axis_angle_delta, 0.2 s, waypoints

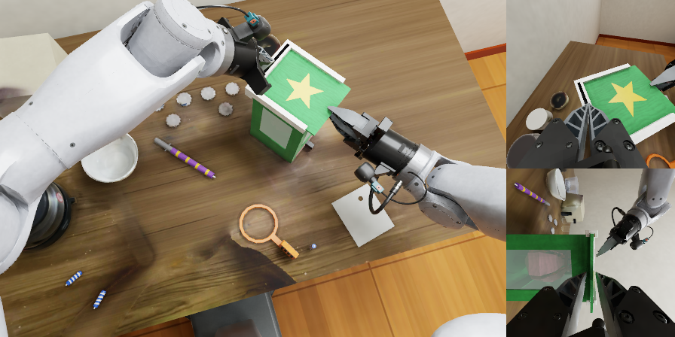R 384 -278 206, 80 59 -1, 1 0 100, 13. L 498 -189 226, 18 -65 -74, -97 -26 -1, 0. Camera 142 -34 870, 26 -11 -96, -27 -96 4

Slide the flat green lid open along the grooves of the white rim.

right position: 0.1 0.0 0.0; rotation: -0.05 -0.99 -0.14 0.4; gripper: 0.0
left position: -0.3 0.1 -0.5; rotation: 0.72 0.65 -0.24 0.7
